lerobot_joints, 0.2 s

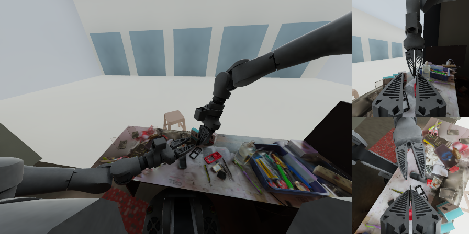R joints 60 -40 -143 -110 53 -15 55, 278 -105 178, -15 25 -96, 93 37 -5, 4. L joints 24 76 103 -126 -42 -31 7, 266 -45 192, 50 -87 -6, -87 -50 0, 43. Base. Camera -119 24 608, 84 1 -54, 0 -100 -2
{"right_j1.pos": 60.4, "right_j2.pos": -39.8, "right_j3.pos": -142.6, "right_j4.pos": -110.0, "right_j5.pos": 53.4, "right_j6.pos": -14.6, "right_j7.pos": 54.6, "right_grip.pos": 3, "left_j1.pos": 24.1, "left_j2.pos": 75.8, "left_j3.pos": 103.0, "left_j4.pos": -125.9, "left_j5.pos": -41.9, "left_j6.pos": -30.8, "left_j7.pos": 6.8, "left_grip.pos": 35, "forward.pos": 0.0, "left.pos": 0.0, "turn_left.pos": 0.0}

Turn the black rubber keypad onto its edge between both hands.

{"right_j1.pos": 59.7, "right_j2.pos": -38.5, "right_j3.pos": -141.6, "right_j4.pos": -108.7, "right_j5.pos": 52.0, "right_j6.pos": -12.5, "right_j7.pos": 55.2, "right_grip.pos": 0, "left_j1.pos": 24.1, "left_j2.pos": 75.8, "left_j3.pos": 103.0, "left_j4.pos": -125.9, "left_j5.pos": -41.9, "left_j6.pos": -30.8, "left_j7.pos": 6.8, "left_grip.pos": 31, "forward.pos": 0.0, "left.pos": 0.0, "turn_left.pos": 0.0}
